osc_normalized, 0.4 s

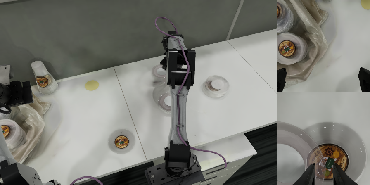R 479 -413 33, 9 -16 -98, -85 -53 1, 22. L 283 250 317, 46 0 -89, -1 -100 0, 90. Camera -221 4 855, 60 -20 -78, -32 -95 0

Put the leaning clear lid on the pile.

[0.002, -0.001, -0.034, 0.000, 0.000, 0.000, 0.51, 0.000, 0.000, 0.000, 0.000, 0.000, 0.000, -1.00]
